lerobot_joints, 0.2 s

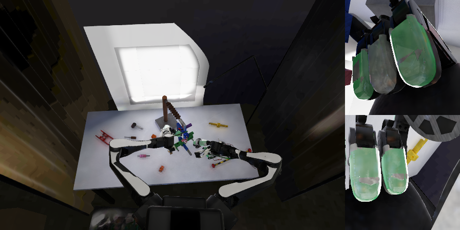R joints -25 -55 41 -38 -66 99, 394 -111 108, 79 57 -23, -19 59 78, 64, tips 42 120 77, 48 31 83, 24 79 11, 36 79 -5, 51 78 -21. L joints 17 -77 53 57 74 -86, 454 17 136, 47 -77 -43, 56 64 -53, 20, tips 22 -97 66, 22 -49 70, 16 -78 7, 32 -76 -5, 50 -74 -17. Camera -192 45 1306, 56 2 -83, 3 -100 0
{"right_j1.pos": -25.0, "right_j2.pos": -54.7, "right_j3.pos": 41.3, "right_j4.pos": -38.2, "right_j5.pos": -65.6, "right_j6.pos": 98.7, "right_grip.pos": 66, "right_thumb_x.pos": 42.0, "right_thumb_y.pos": 119.8, "right_thumb_z.pos": 76.9, "right_index_x.pos": 47.9, "right_index_y.pos": 30.8, "right_index_z.pos": 83.3, "right_middle_x.pos": 24.3, "right_middle_y.pos": 78.9, "right_middle_z.pos": 10.7, "right_ring_x.pos": 36.1, "right_ring_y.pos": 79.1, "right_ring_z.pos": -5.5, "right_little_x.pos": 50.8, "right_little_y.pos": 77.7, "right_little_z.pos": -20.7, "left_j1.pos": 16.5, "left_j2.pos": -77.2, "left_j3.pos": 52.9, "left_j4.pos": 57.5, "left_j5.pos": 73.9, "left_j6.pos": -86.5, "left_grip.pos": 20, "left_thumb_x.pos": 22.4, "left_thumb_y.pos": -97.1, "left_thumb_z.pos": 65.8, "left_index_x.pos": 21.8, "left_index_y.pos": -49.2, "left_index_z.pos": 69.8, "left_middle_x.pos": 15.9, "left_middle_y.pos": -77.6, "left_middle_z.pos": 7.0, "left_ring_x.pos": 32.4, "left_ring_y.pos": -76.4, "left_ring_z.pos": -5.2, "left_little_x.pos": 49.5, "left_little_y.pos": -74.3, "left_little_z.pos": -17.5}

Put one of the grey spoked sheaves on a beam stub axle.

{"right_j1.pos": -26.4, "right_j2.pos": -54.4, "right_j3.pos": 40.1, "right_j4.pos": -38.3, "right_j5.pos": -63.0, "right_j6.pos": 102.6, "right_grip.pos": 45, "right_thumb_x.pos": 42.0, "right_thumb_y.pos": 120.2, "right_thumb_z.pos": 76.9, "right_index_x.pos": 47.9, "right_index_y.pos": 30.7, "right_index_z.pos": 83.3, "right_middle_x.pos": 24.3, "right_middle_y.pos": 78.9, "right_middle_z.pos": 10.7, "right_ring_x.pos": 36.1, "right_ring_y.pos": 79.1, "right_ring_z.pos": -5.4, "right_little_x.pos": 50.8, "right_little_y.pos": 77.7, "right_little_z.pos": -20.7, "left_j1.pos": 16.5, "left_j2.pos": -77.2, "left_j3.pos": 52.9, "left_j4.pos": 57.5, "left_j5.pos": 73.9, "left_j6.pos": -86.5, "left_grip.pos": 4, "left_thumb_x.pos": 22.2, "left_thumb_y.pos": -97.2, "left_thumb_z.pos": 65.9, "left_index_x.pos": 21.8, "left_index_y.pos": -49.4, "left_index_z.pos": 69.7, "left_middle_x.pos": 15.9, "left_middle_y.pos": -77.6, "left_middle_z.pos": 7.0, "left_ring_x.pos": 32.4, "left_ring_y.pos": -76.4, "left_ring_z.pos": -5.2, "left_little_x.pos": 49.6, "left_little_y.pos": -74.3, "left_little_z.pos": -17.5}
